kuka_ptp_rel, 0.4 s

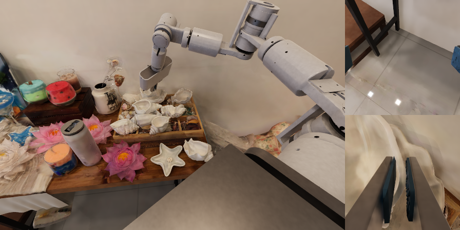R joints 11 67 1 -63 73 82 29, 630 -365 94, 48 -12 -87, 13 -97 20, 8. L joints -80 -90 106 -99 20 44 -22, 515 405 -263, 74 0 -67, -1 -100 0, 94. Torso joints 255. Base. Head -38 42. Camera 44 -35 510, 59 -46 -67, -61 -79 0

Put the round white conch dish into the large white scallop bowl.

R: PTP_REL {A1 -0.17, A2 -0.05, A3 -0.04, A4 -0.06, A5 -0.29, A6 -0.41, A7 0.30}
R: GRIP(0.0)
